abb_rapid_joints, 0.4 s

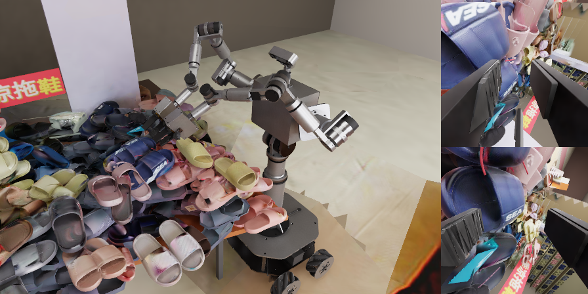R joints 53 81 -57 -89 76 39 5, 588 -198 375, 86 4 -51, 47 35 81, 72. L joints -57 96 -139 62 -111 -45 -3, 593 -72 391, 78 -28 -55, 60 12 79, 33. Camera 1066 1092 1197, -46 -68 -56, -83 56 0
T_ROB_R: MoveAbsJ [52.6,80.5,-56.9,-88.8,76.1,38.7,5.0], vmax, fine, tool0;
T_ROB_R: g_MoveTo 72.0;
T_ROB_L: MoveAbsJ [-57.2,95.9,-138.9,61.8,-110.7,-45.0,-3.0], vmax, fine, tool0;
T_ROB_L: g_MoveTo 32.6;

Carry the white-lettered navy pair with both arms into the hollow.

T_ROB_R: g_MoveTo 71.9;
T_ROB_L: MoveAbsJ [-54.7,96.4,-145.2,57.6,-113.5,-53.4,-4.3], vmax, fine, tool0;
T_ROB_L: g_MoveTo 32.1;
